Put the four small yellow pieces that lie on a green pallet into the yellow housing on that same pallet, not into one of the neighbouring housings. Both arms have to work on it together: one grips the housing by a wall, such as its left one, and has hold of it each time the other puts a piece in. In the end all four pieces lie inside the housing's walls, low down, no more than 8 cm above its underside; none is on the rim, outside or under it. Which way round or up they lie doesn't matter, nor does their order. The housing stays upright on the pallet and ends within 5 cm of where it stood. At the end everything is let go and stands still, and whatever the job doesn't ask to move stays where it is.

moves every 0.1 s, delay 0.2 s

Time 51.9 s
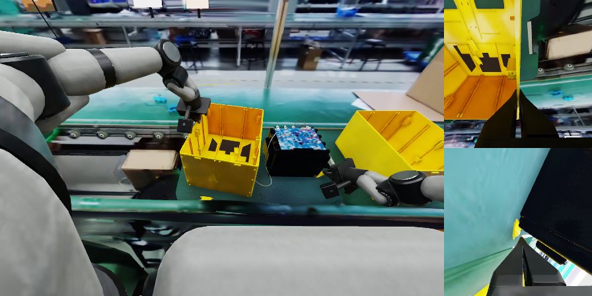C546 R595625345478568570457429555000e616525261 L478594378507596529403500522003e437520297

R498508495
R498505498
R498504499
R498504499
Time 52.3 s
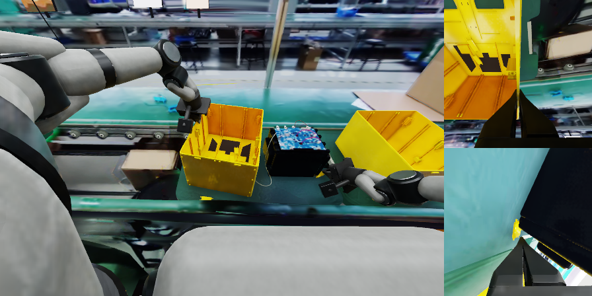C546 R595626346478568570457429556000e616527261 L478594378507596529403500522003e437520297

R499504499
R500504500
R500505500
R500504500
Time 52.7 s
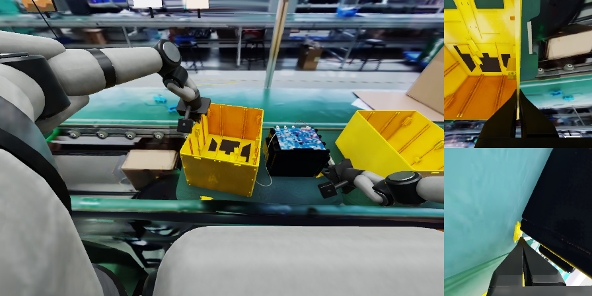C546 R594627346477568569457429556000e616527261 L478594378507596529403500522003e437520297

R500503500
R500500500
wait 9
R499501499
R499502498
R499501496497501499500
R499501493495501498500
R499503489493502497500
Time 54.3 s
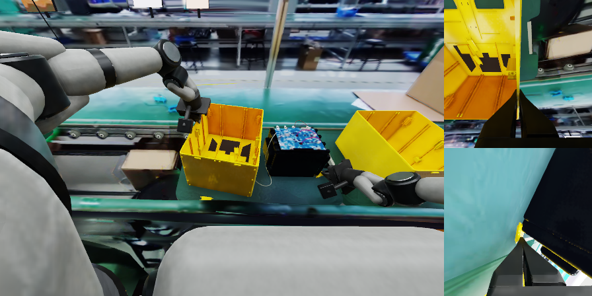C546 R595628346478569569457429556000e616528261 L478594378507596529403500522003e437520297

R500502489492502497500
R500502492494502498500
R501502493495502498500
R500502493494502498500
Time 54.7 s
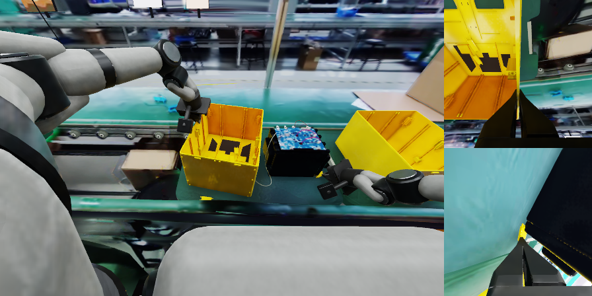C546 R594628343481575564455436562000e616525260 L478594378507596529403500522003e437520297

R500501493494502498500
R500499496496501498500
R500499495496502498500
R500500495495502498500
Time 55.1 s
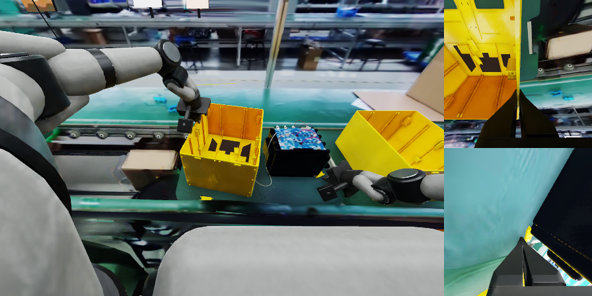C546 R594629340484580558455442568000e616524259 L478594378507596529403500522003e437520297

R500500495495502498500
R500500498497501499500
hold
hold
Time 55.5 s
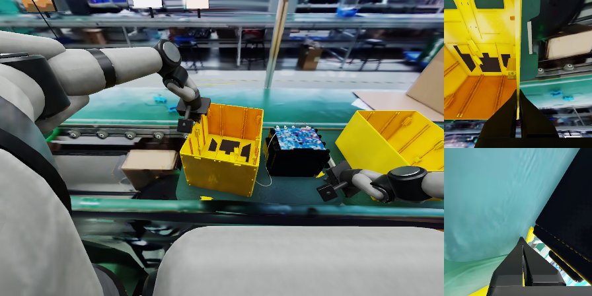C546 R594629338487583554454447571000e616522259 L478594378507596529403500522003e437520297

hold
R501498500502501503500
R501496502504500506500
R501496502505500506500
R504498504505500505500
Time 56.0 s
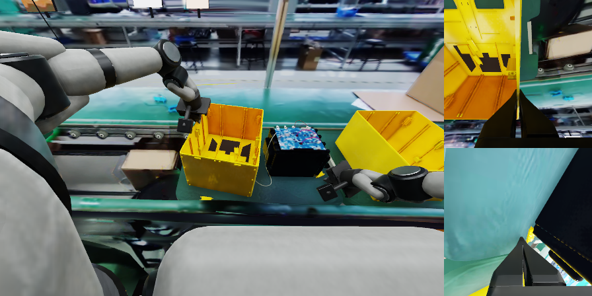C546 R594629338486583554455446571000e616522259 L478594378507596529403500522003e437520297

R502500504504500506500
R502500505505500506500
R501500505504500505500
R499501504503500505500
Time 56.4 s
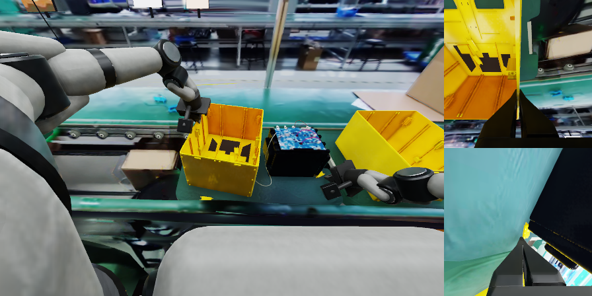C546 R595627340480578559460438567000e616523258 L478594378507596529403500522003e437520297

R499500506504500505500
R499500506504500505500
R499501504503500504500
R499501505503500503500
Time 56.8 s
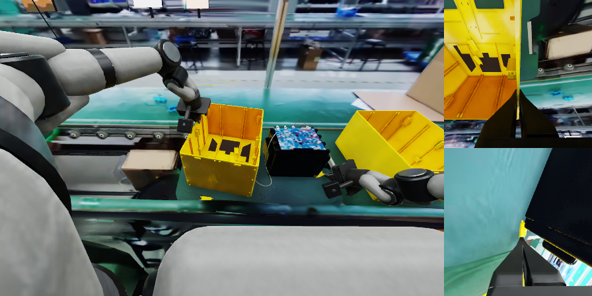C546 R595627342475574563463433564000e617524259 L478594378507596529403500522003e437520297

R499500506502500503500
R499500506502500503500
R498500506502500502500
R498501505
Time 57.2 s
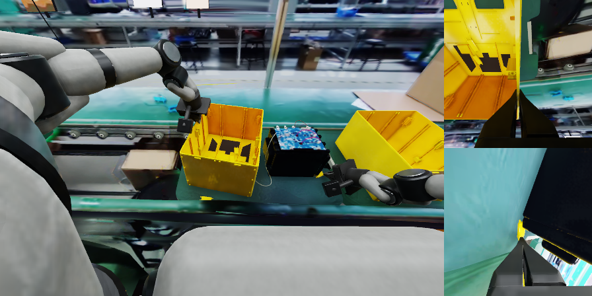C546 R595627344473571565466430563000e617526260 L478594378507596529403500522003e437520297

R498501506
R500501506
R500501505e503506498
R499502504e503507498
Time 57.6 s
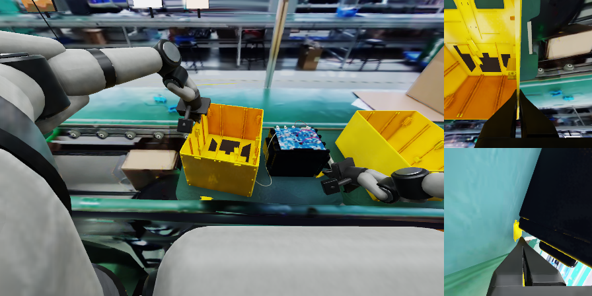C546 R595627346472570566466429562000e617527261 L478594378507596529403500522003e437520297

R498505499
R498508498
R498504501
R498504501
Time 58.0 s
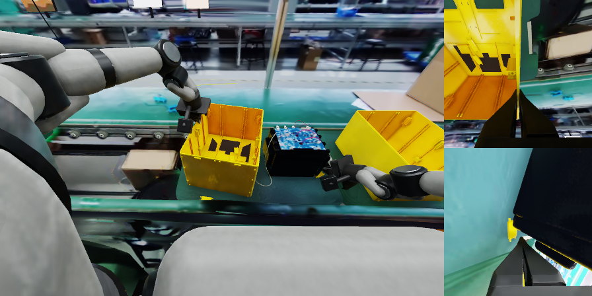C546 R595626348472569567467428561000e617529261 L478594378507596529403500522003e437520297

R500504501
R501505500
R500505500
R500505500
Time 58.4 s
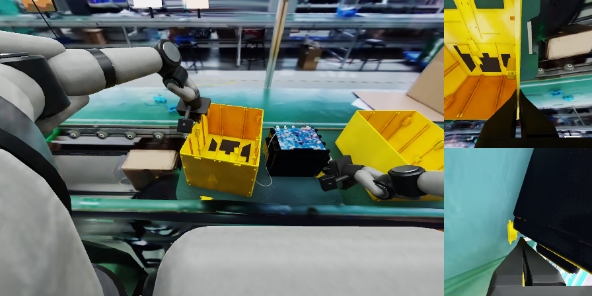C546 R595627349472569566467428561000e617529262 L478594378507596529403500522003e437520297

R499504500
R500504500
R500505499
R500505499
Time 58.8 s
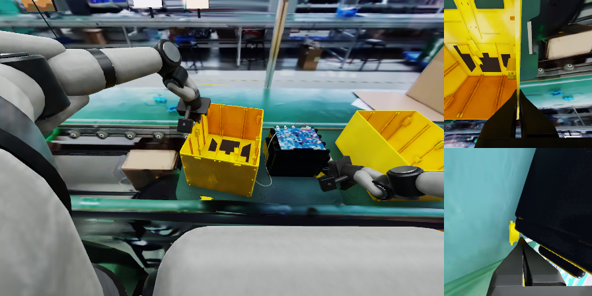C546 R595628349472570566467428562000e617530262 L478594378507596529403500522003e437520297

R500504500
R500505500
R500506499e503507497
R500506498e503508497
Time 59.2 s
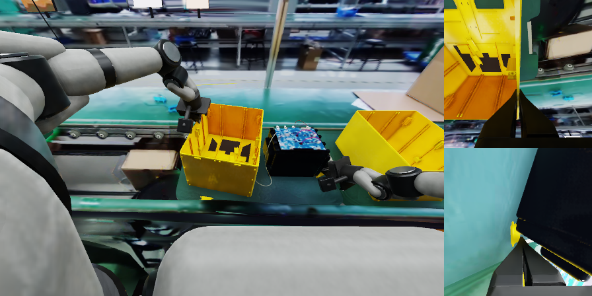C546 R595629349472570566467428562000e617531262 L478594378507596529403500522003e437520297

R499508493
R500507494
R500500500500500500500
hold
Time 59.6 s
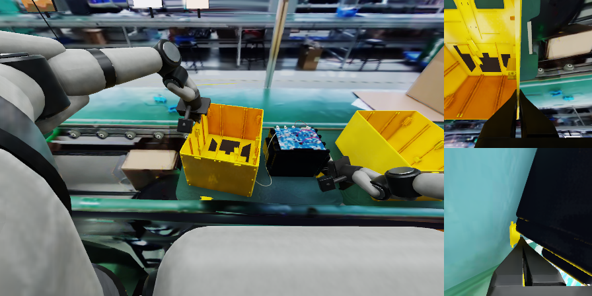C546 R595629350472569567467428561000e618533262 L478594378507596529403500522003e437520297

hold
R500502498
R500501497
R499501496
R499501494
R499502492
R500502491499500500500
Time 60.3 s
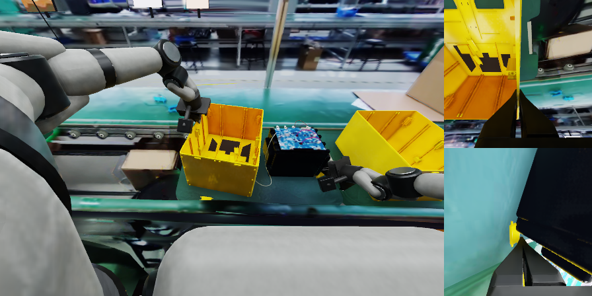C546 R595629349472569567467428561000e618532261 L478594378507596529403500522003e437520297

R500502489498500499500
R500502488497500498500
R500502489496500498500
R500503493497500499500
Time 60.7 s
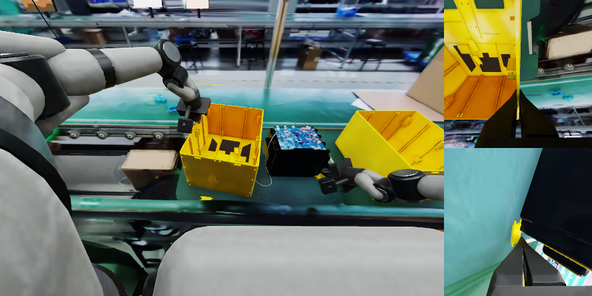C546 R595629346472570566467429562000e618531260 L478594378507596529403500522003e437520297

R501503494497500499500
R500503493497500498500
R500503492496500498500
R500503493497501499500
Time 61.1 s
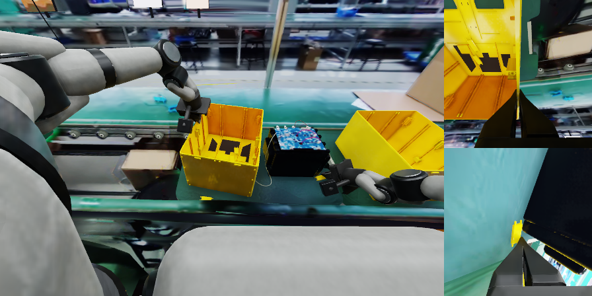C546 R594629344473573563466431564000e618529259 L478594378507596529403500522003e437520297

R501503493496501499500
R501504492496501498500
R500503493497500498500
R500504495
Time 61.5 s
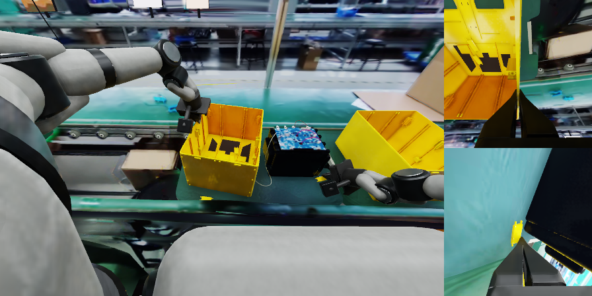C546 R594629343475575561465434567000e618527259 L478594378507596529403500522003e437520297

R501504496
R501504496
R500504496
R501504497
R500504497
R500503497
R500503497
R501503497
R500499497499499499500
R500495497499498498500
R500491492499492495500
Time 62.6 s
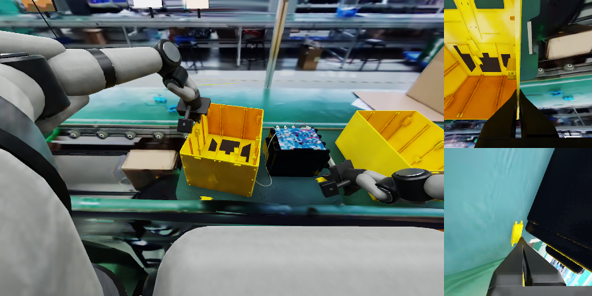C546 R594629342476576560464436568000e618526258 L478594378507596529403500522003e437520297

R500486489500486491500
R499485491501484490500
R498485496501485490500
R496485500502485490514
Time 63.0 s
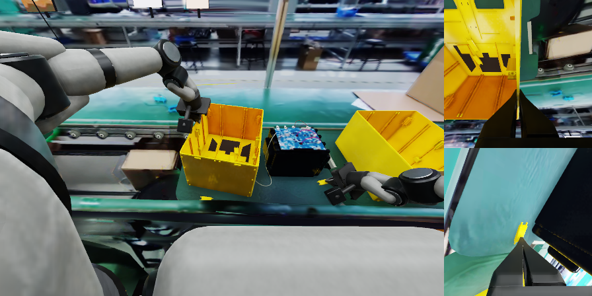C546 R594628336476581553449443564000e618523256 L478594378507596529403500522003e437520297

R495486500502484490506
R495489499501484491512
R496489501502484491507
R495490504502484490518
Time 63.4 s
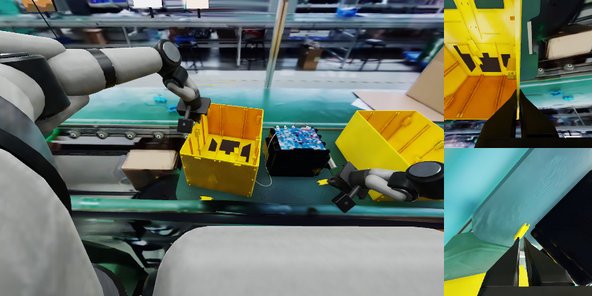C546 R593625332478585548428453551008e617519254 L478594378507596529403500522003e437520297

R495491505502485490514
R494492506502484491520
R494492507501484491514
R494493509501484491520
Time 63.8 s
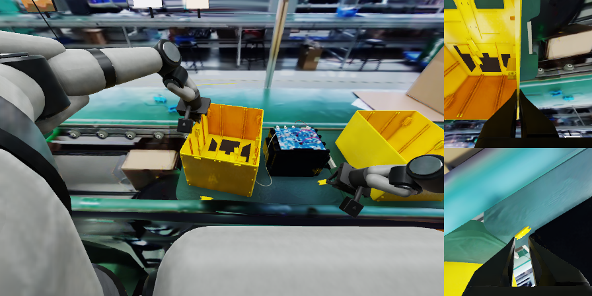C546 R593624330481589542413465534027e617517254 L478594378507596529403500522003e437520297

R493494511502484491514
R494496511502484491513
R494498511502484491507
R496498513502485491500
